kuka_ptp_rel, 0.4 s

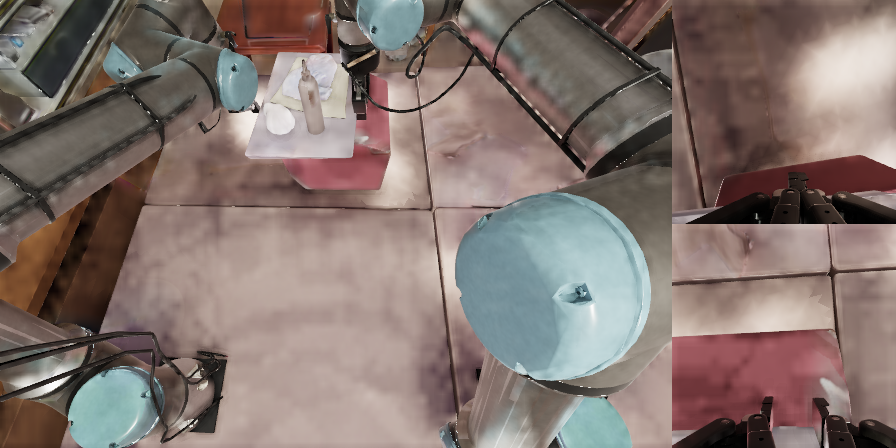R joints 110 -61 64 -91 -95 -65, 608 -28 253, 0 -9 -100, -100 8 -1, 35. L joints 68 -76 93 -121 -95 73, 631 231 232, 19 -18 -96, 97 -7 21, 0. Camera 74 2 754, 43 4 -90, 3 -100 -2

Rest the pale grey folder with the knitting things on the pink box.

R: PTP_REL {A1 0.36, A2 0.54, A3 -0.31, A4 -0.06, A5 -0.24, A6 0.08}
L: PTP_REL {A1 0.50, A2 0.13, A3 0.57, A4 -0.82, A5 -0.43, A6 0.20}
L: GRIP(0.1)
